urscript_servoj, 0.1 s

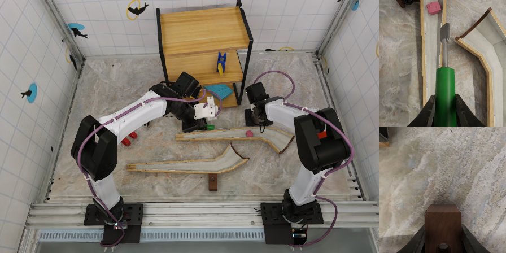R joints 18 101 57 -26 10 14, 363 -225 31, 37 -7 -93, 1 -100 8, 30. L joints -40 103 82 -46 25 45, 278 -14 142, 0 -55 -83, -100 -1 1, 18. Camera -179 5 951, 49 3 -87, 0 -100 -4
servoj([0.3066, 1.7676, 0.9968, -0.4553, 0.1659, 0.2455]) # right
rq_move(175) # right
servoj([-0.6995, 1.7982, 1.4312, -0.8062, 0.4441, 0.7854]) # left
rq_move(208) # left

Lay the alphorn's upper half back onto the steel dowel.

rq_move(212) # right
servoj([-0.6976, 1.7831, 1.4250, -0.8074, 0.4551, 0.7959]) # left
rq_move(244) # left
